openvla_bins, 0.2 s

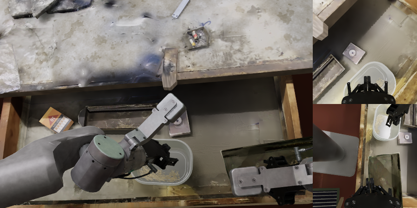R 217 158 672, -28 31 91, -11 -95 29, 2. L 20 106 795, 47 1 88, 68 63 -38, 1. Camera 845, -16 -38 -91

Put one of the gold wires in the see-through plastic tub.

128 128 128 128 128 128 0 121 133 128 124 123 123 0
